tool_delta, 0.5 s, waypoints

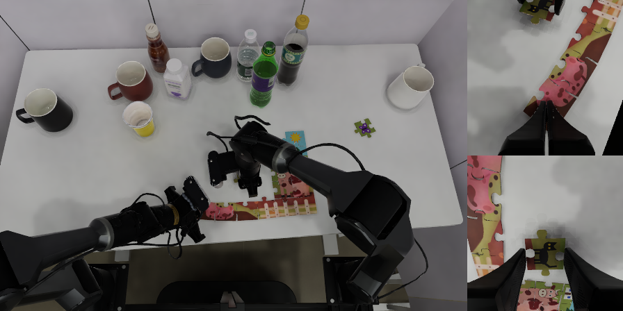R 46 815 249, 2 100 -3, -17 3 99, 44. L -67 834 166, 45 85 28, 55 -1 -84, 0. Camera 848, 2 94 35, 100 -2 0

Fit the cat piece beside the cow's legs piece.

R468470499501502505489 L486499501500494499501
